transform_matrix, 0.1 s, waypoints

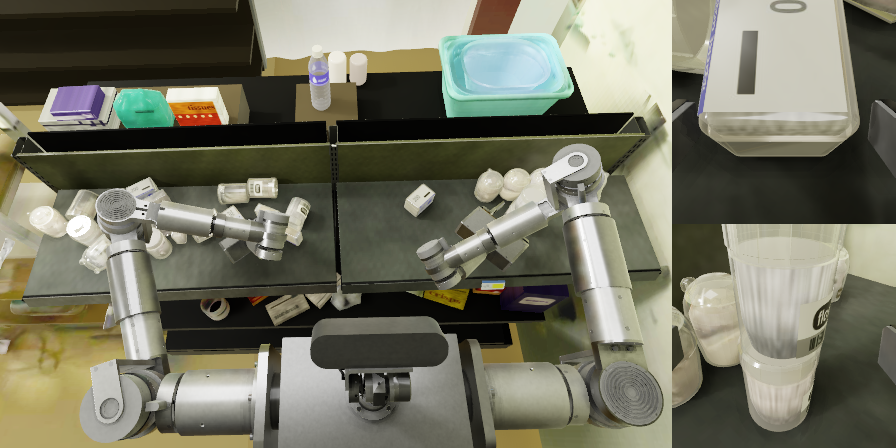R 443 -412 132, 65 -72 -24, -74 -67 1, 78. L 473 325 42, 56 42 -71, 61 -80 1, 65. Camera -47 39 1086, 45 1 -89, -2 -100 -2
right matrix: 0.170 -0.740 0.650 0.443 -0.174 -0.672 -0.720 -0.412 0.970 0.009 -0.243 0.132; gripper: 0.078
left matrix: 0.561 0.606 0.564 0.473 0.436 -0.796 0.421 0.325 0.703 0.010 -0.711 0.042; gripper: 0.065

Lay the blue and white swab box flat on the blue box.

right matrix: 0.168 -0.739 0.652 0.445 -0.174 -0.674 -0.718 -0.412 0.970 0.008 -0.242 0.130
left matrix: 0.565 0.606 0.560 0.478 0.432 -0.796 0.424 0.329 0.703 0.003 -0.712 0.029; gripper: 0.064
